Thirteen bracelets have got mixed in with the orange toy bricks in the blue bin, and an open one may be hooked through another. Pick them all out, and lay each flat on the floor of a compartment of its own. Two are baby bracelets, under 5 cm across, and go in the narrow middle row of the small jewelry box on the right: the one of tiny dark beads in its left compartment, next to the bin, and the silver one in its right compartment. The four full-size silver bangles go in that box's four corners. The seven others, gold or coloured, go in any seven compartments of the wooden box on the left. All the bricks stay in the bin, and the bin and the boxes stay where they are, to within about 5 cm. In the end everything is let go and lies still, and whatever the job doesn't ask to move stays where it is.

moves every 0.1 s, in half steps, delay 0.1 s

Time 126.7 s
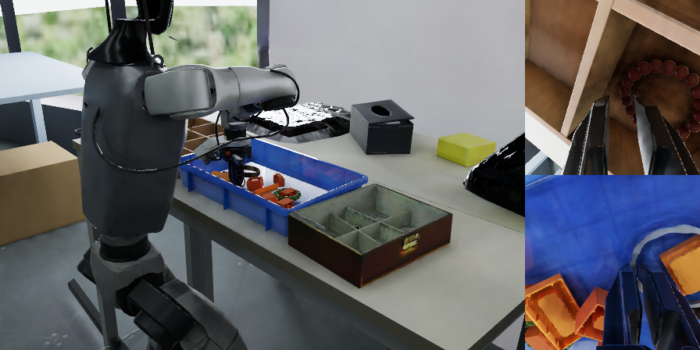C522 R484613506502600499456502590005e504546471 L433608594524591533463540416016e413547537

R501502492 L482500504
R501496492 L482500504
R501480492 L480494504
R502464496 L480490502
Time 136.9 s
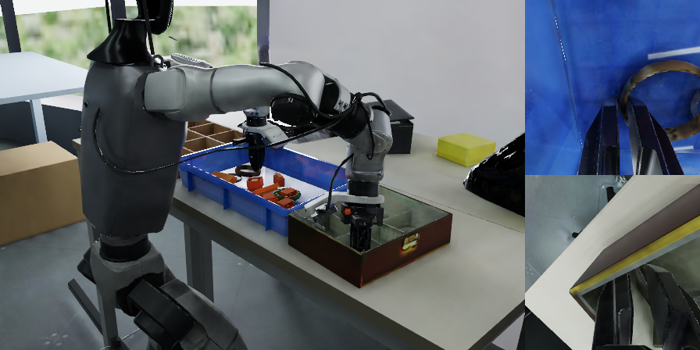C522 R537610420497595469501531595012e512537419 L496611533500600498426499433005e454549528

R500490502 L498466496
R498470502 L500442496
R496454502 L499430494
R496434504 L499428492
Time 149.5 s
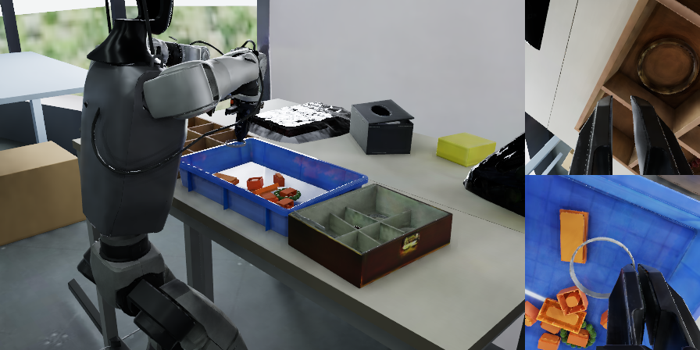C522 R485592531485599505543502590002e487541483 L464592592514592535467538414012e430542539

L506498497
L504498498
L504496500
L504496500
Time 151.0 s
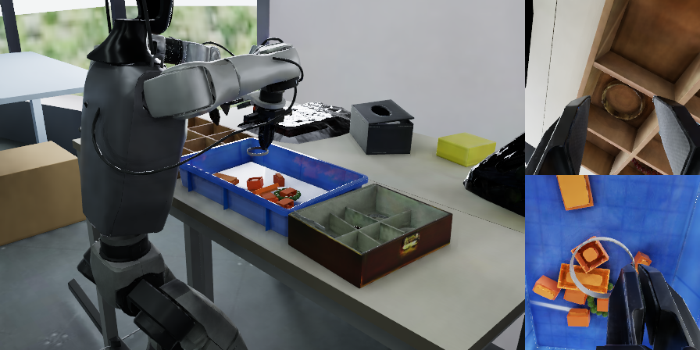C522 R503592511491599512572498570002e508536463 L476592570516596523456528415045e431539538

R576496383506554495498 L577500349476520501500
R574496386506552495498 L575498353476520501500
R579494387505552493498 L571496354476518501500
R583494387505552493498 L571496356476518501500
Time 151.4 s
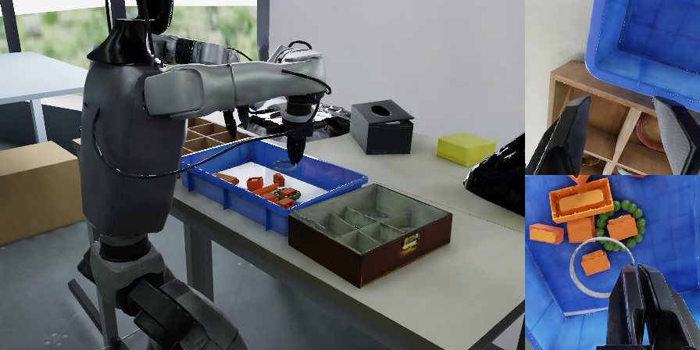C522 R517592491498599515590495544002e515536444 L487593547516598509446517417045e439539537

R585494388505554493498 L569494356476516503500
R587494390505554493498 L569494358476516503500
R589494390505552493498 L566492366478512504500
R593494390503554492498e477506436 L567492370478512504500
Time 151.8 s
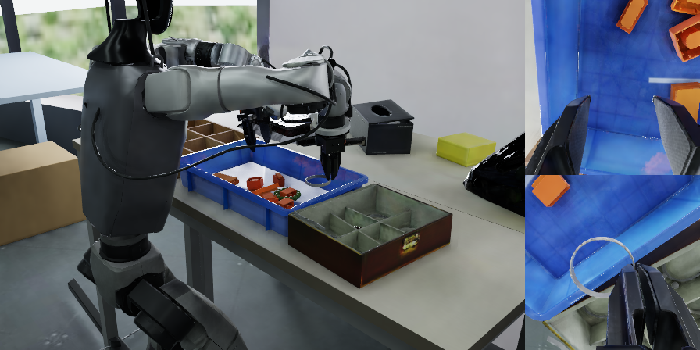C522 R533592469507599515599492509002e514535426 L500593521514599494436504423045e453541529

R593496388501554490498e481508454 L557492389480510504500
R595492393501552488498 L549492408482508502500
R587484410503544488498 L533492436486506501500
R572492420501538492498 L525492453490506501500
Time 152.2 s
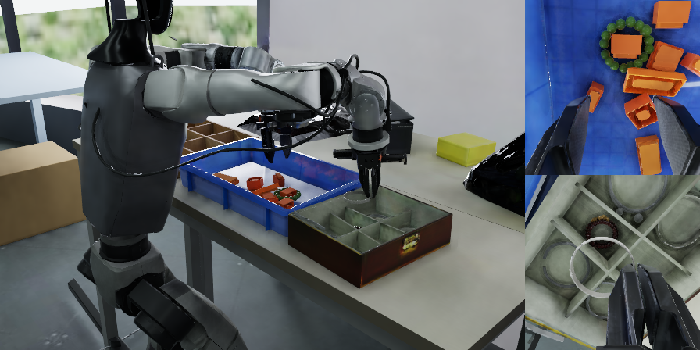C522 R549592450515598511597488477002e511536418 L510593502510598483431494428045e464542518

R550496436499528494498 L514494478
R537498452497520494498 L507496489
R519500474498510496498 L504496498
R510500483498504498498 L502496496
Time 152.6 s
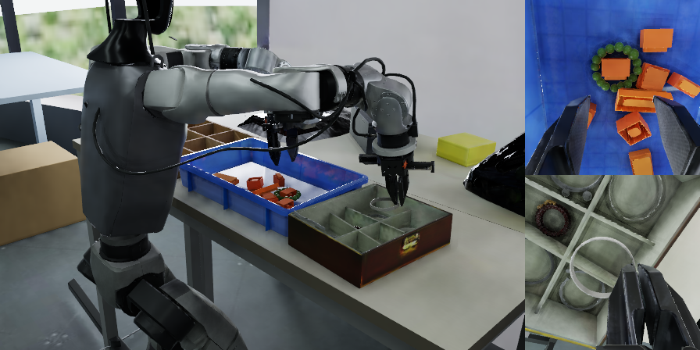C522 R557591441519598509591486461002e510536417 L512593498509597479430491429045e467542514

R503502492 L502496496
R503502492 L502496496
R503502492 L502496496
R501502494 L502496496
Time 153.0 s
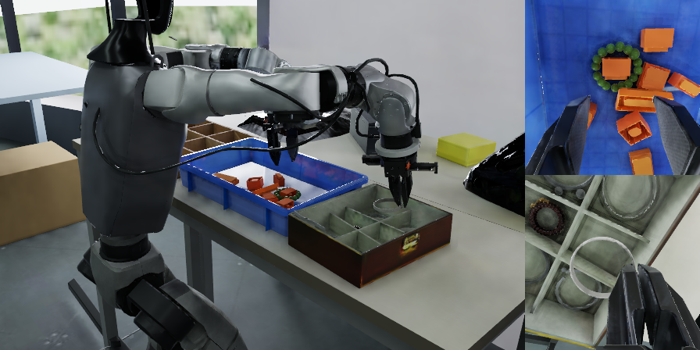C522 R558591440519598509591486461002e510536417 L512593498509597479431491429045e467542514

R501500494 L502496496
R501500494 L502496496
R501500494 L502496496
R501500494 L502496498
R501502494 L502498498
R501502494
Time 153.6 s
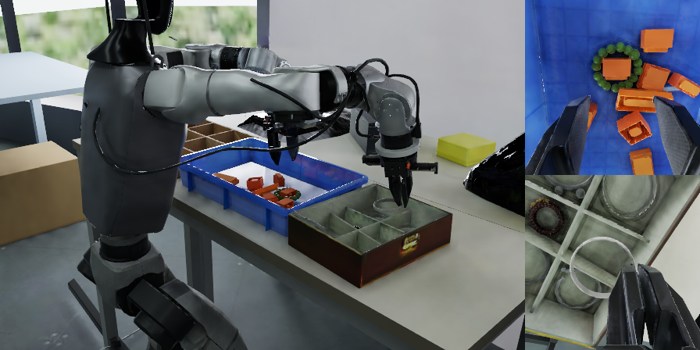C522 R558591440519598509591486461002e510536417 L512592498510597479430492429045e467542514

R501500494
R501500494
R501500494
R501500494
R501500494
R501500494
R501500494
R501500494
R501500494
R501500494
R501500494
R502500496
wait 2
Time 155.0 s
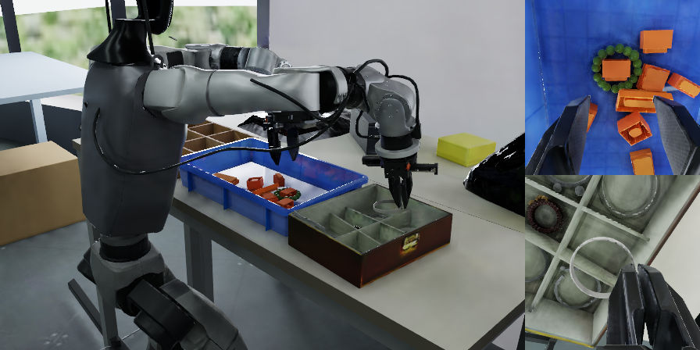C522 R558591440519598509591486461002e510536417 L512592498510597479430492429045e467542514

hold
R502504498 L500508498502500498500
R502508498 L500516498
R502522500 L502532496504500496500
R502534504 L503546494504502496500
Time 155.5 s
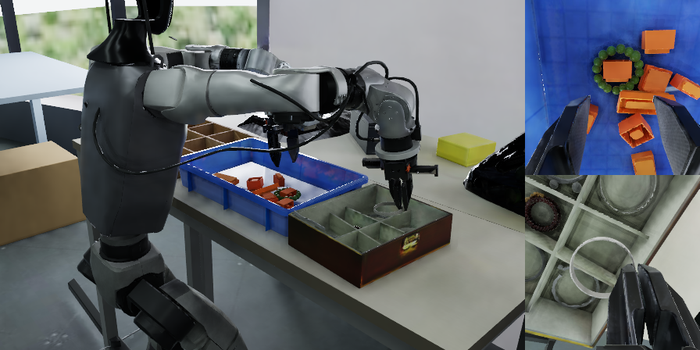C522 R558593438520598507591484461002e510537417 L512595498511598481429494429045e467544514

R501548506504500500498 L505556491504502496500
R503554508 L509558493504502496500
R503554508 L510550495
R503550510 L508544501
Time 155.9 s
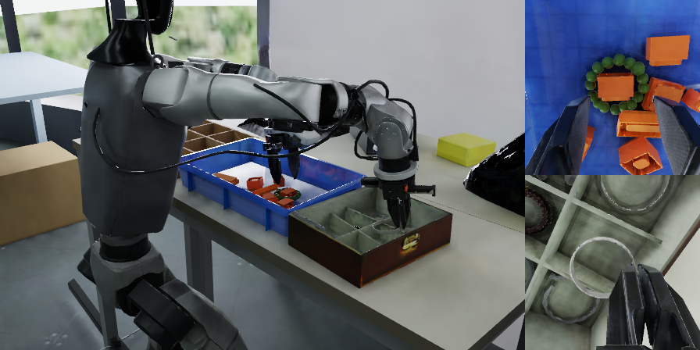C522 R558601438520598507591485461002e511540417 L513603495512598482428496431045e467549512

R503542506 L504530502
R503534506 L502520502
R502522504 L500512502
R502514504 L498508500
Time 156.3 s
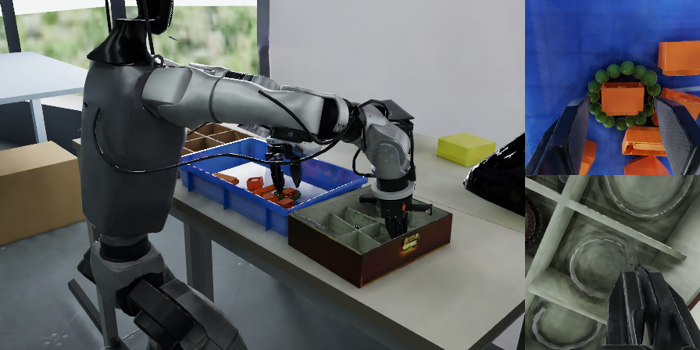C522 R558609439520598508591485461002e512544418 L514607496513598483428497430045e467552510

R502508504 L498506500500500500460
R500504504 L496506500500500500460
L496506500500500500470
L496506500500498502470
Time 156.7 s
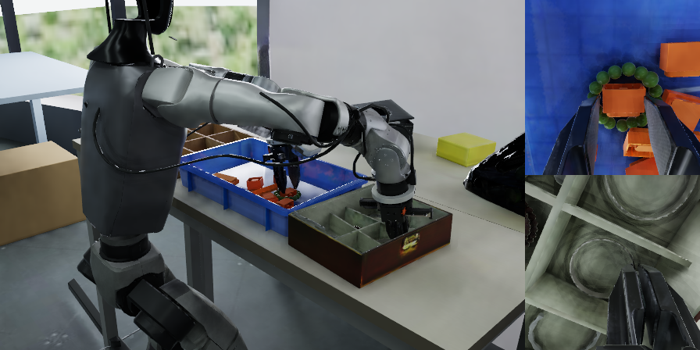C522 R558610439520598508591484461002e512545419 L514608496514598483428498431031e467552510

L496506500498498502470
R498502502502500500514 L496506500
R498502502502500500508 L496506498
L496506498
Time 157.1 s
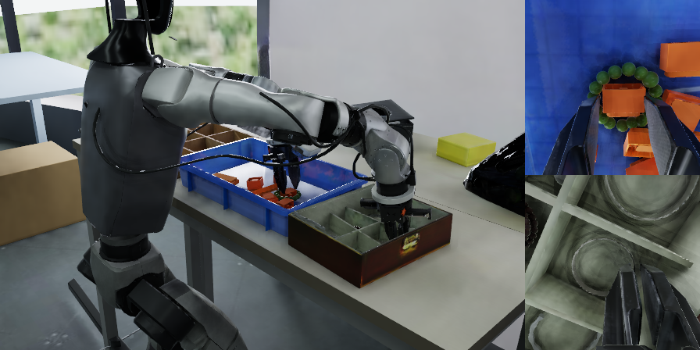C522 R558610439520598509591485461008e512545419 L514608496514598483428498431031e467552510

L496506498
L496506498
L496506500
L496506500
L496506500
L496506498
R500494498 L496498498
R500488498 L496488500
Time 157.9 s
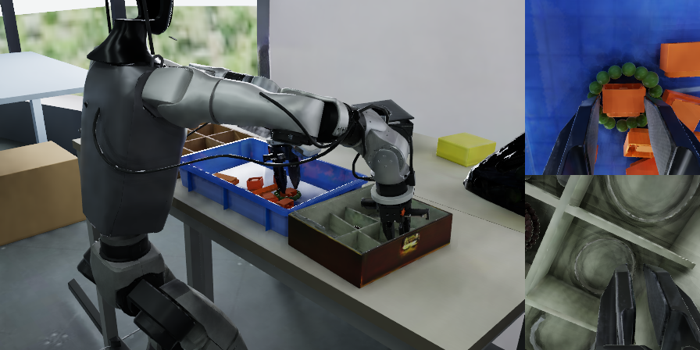C522 R558610439520597509591485461010e512545418 L514608496514598483428498431031e467551510

R498468500 L496466500
R498452502 L498444496
R496428502 L495436494
R496416498 L493436493
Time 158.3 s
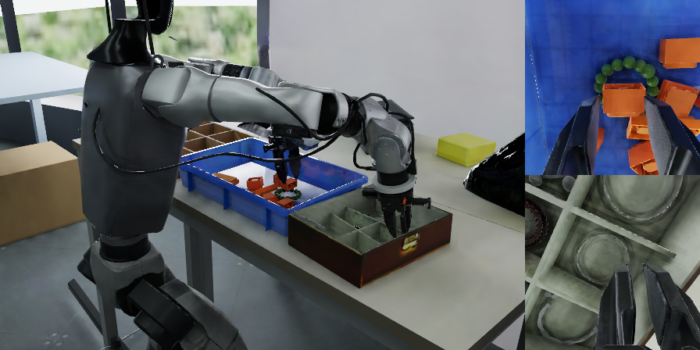C522 R558604440521597510590485460010e511541417 L515601497514598485428500430031e468548511

R491414493496500502530 L493452493
R487422491496500502530 L495466492
R487446491496500502518 L495484492
R489466493 L498492496
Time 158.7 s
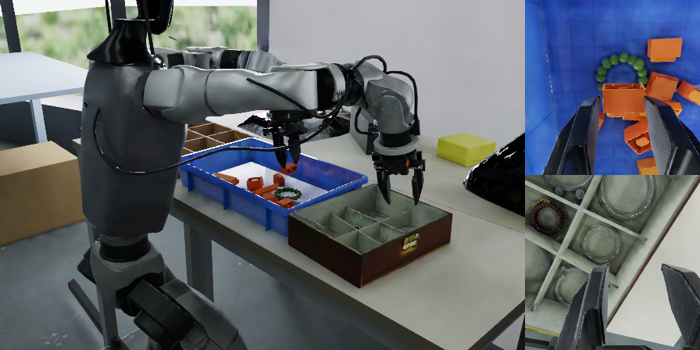C522 R557587439521597511590485460039e509535415 L514593497514598484428499430031e468543512

R493486495 L498496496
R498494496 L498496496
L498496496
L500496498
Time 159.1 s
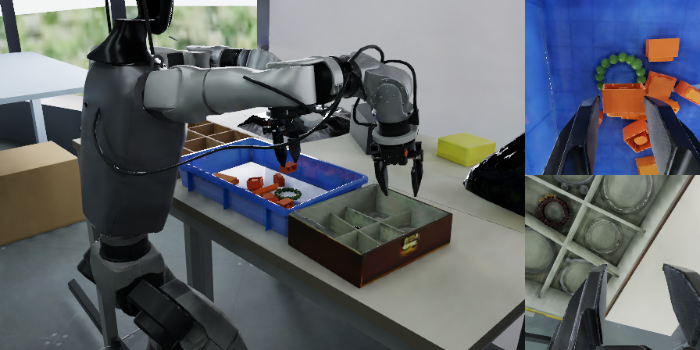C522 R556585439520597510591485460039e509534415 L514593496513598484428498430031e468542512

hold
hold
hold
hold
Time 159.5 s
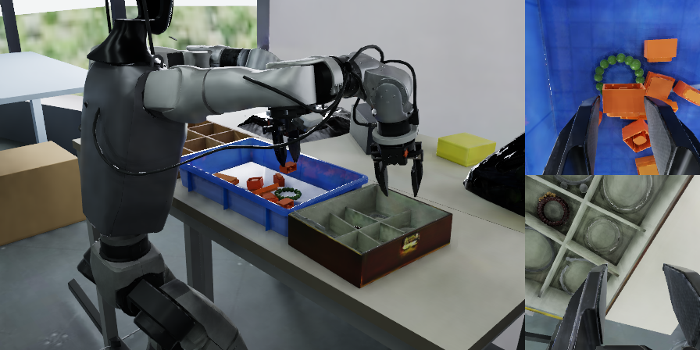C522 R556585438520597509591485460039e508534415 L514593496513598484428498431031e468542512

hold
hold
hold
hold
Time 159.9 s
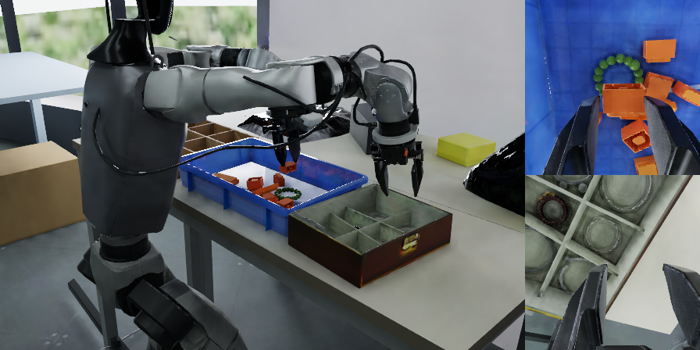C522 R556585438520597509591485460039e509534415 L514592496513598483428498431031e467542513

L489500509
L480500518
L456502537498500498490
L439504547
L425504556496504498490
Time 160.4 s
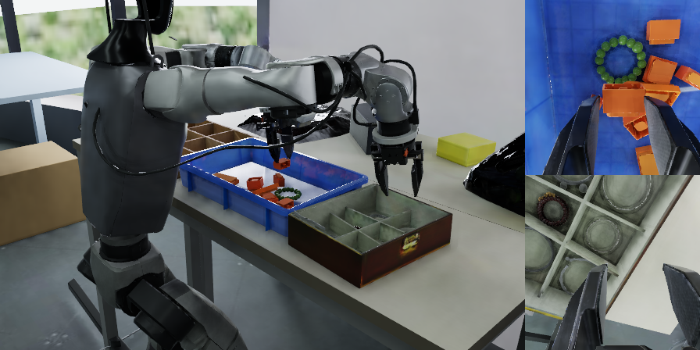C522 R556585438520597509591485460039e509534415 L509592503514597483430498429031e463542519

L421502553494508499490
L431510548494506499490
L441520534494508497490
L465540514496508498490
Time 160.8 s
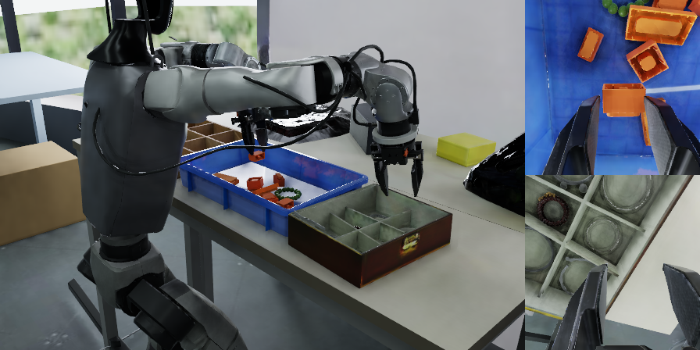C522 R556585438520597509591485461039e509534415 L496593515515597481431497428031e450544532

L482556504498506498490
L498562496
L502558502
L504540504
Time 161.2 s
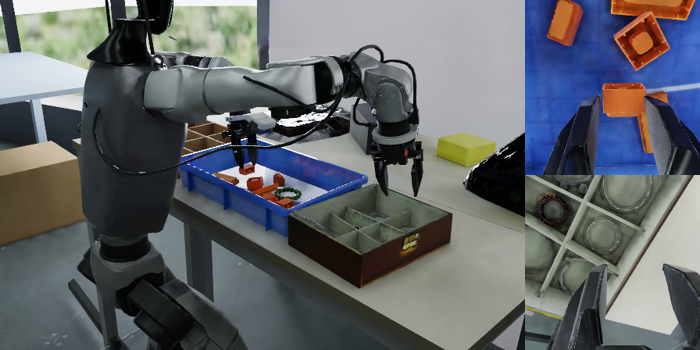C522 R556585438520597509591485461039e509534415 L492603516514596477428494430031e445549534

L502526504
L502514502502502498514
L502508500502502498511
L502506500502500500508
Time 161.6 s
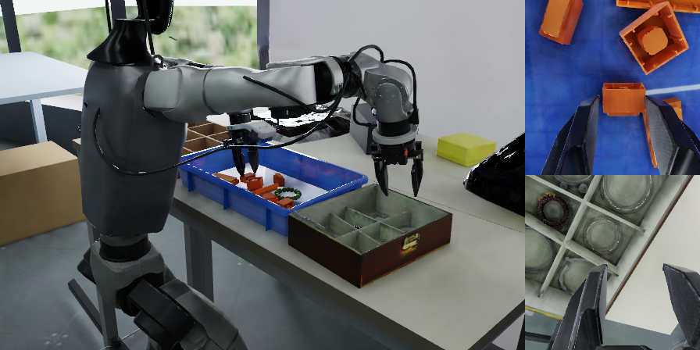C522 R556585438520597509591485461039e509534415 L492607516514596478429495430036e445551534

L500506500
L500504500
hold
hold
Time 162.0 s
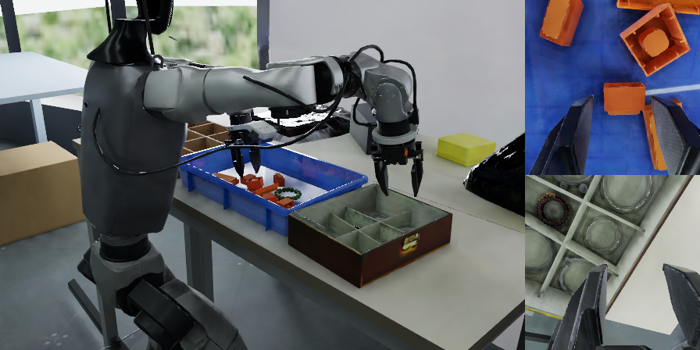C522 R556585438520597509591485461039e509534415 L492607516514597478429495430040e445552534

hold
L500498500
L498492500
L500474500
L502456500
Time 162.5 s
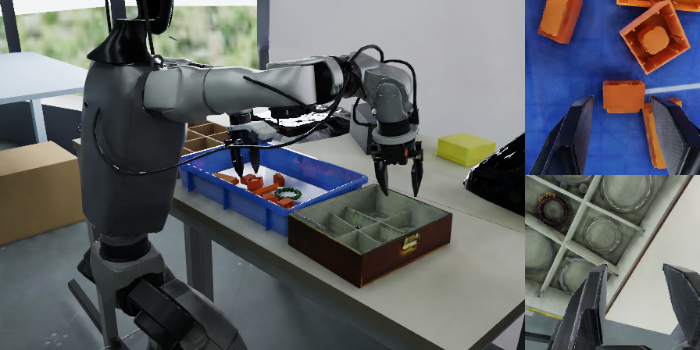C522 R556585438520597509591485461039e509534415 L492606517514597479429495430040e445551534

L515442490496502496500
L526440479494504497500
L553448464491504495481
L570458454491504493481
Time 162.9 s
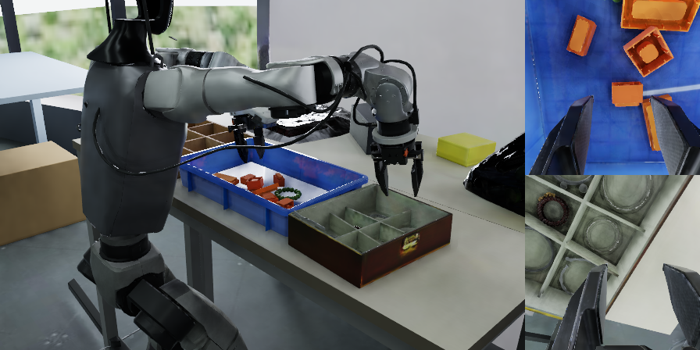C522 R556585438520597509591485460039e509534415 L496597515516596479427497432036e448546533

L578476454491502493490
L578486462491502493500
L564494475495500492500
L547496489497500494500
